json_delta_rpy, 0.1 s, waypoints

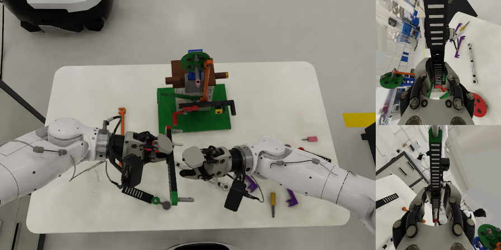R 354 49 249, -16 93 34, 54 -20 82, 39. L 402 89 228, -8 -97 -24, -54 24 -81, 25. Camera 186 53 897, 39 -2 -92, -6 -100 0

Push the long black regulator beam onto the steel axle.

{"right": {"position": {"x": -3.9, "y": 20.9, "z": 8.6}, "rotation": {"roll": 0.2, "pitch": 0.2, "yaw": -0.1}, "grip": 0.32}, "left": {"position": {"x": 0.1, "y": 0.3, "z": 0.5}, "rotation": {"roll": 0.0, "pitch": -0.1, "yaw": 0.2}, "grip": 0.00}}
